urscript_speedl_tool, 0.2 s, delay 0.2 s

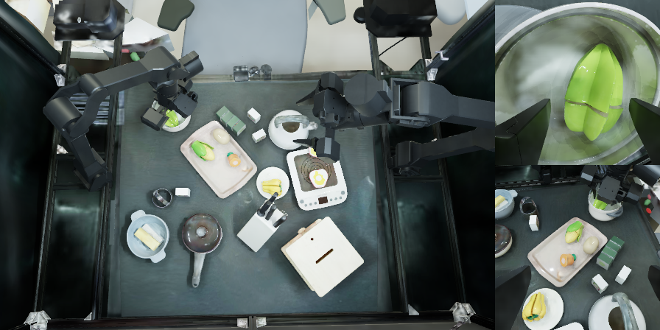R 119 700 248, -78 62 8, 11 1 99, 86. L -245 951 370, -20 97 -12, -46 -20 -87, 59. Camera 1000, 0 98 21, 100 0 0

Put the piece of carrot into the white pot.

speedl(in_tool([0.000, 0.000, 0.000, 0.00, 0.00, 0.00]), a=5) # right
rq_move(0) # right
speedl(in_tool([-0.005, 0.012, -0.055, 0.00, 0.00, 0.00]), a=5) # left
rq_move(79) # left
